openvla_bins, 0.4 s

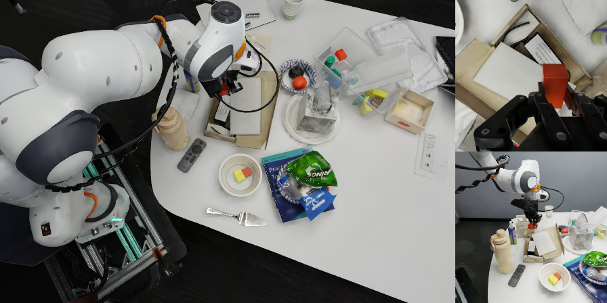R 2 -216 971, 1 26 96, -52 -82 23, 29. Camera 1076, 0 -28 -96

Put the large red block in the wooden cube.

125 91 138 128 128 125 0
